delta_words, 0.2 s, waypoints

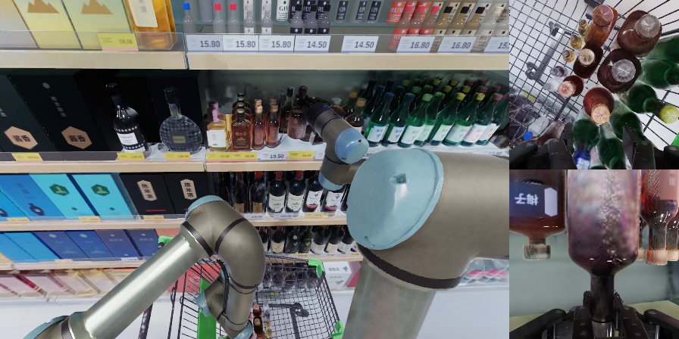R 165 331 752, -27 1 96, -96 0 -27, 23. L -47 1169 402, 10 100 2, -82 9 -57, 55. Camera 1871, 1 66 75, 100 -1 0

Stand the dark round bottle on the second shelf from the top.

R left 1 down 1 away 5 tipaway 0 close 23 L down 16 near 2 tipaway 0 close 1
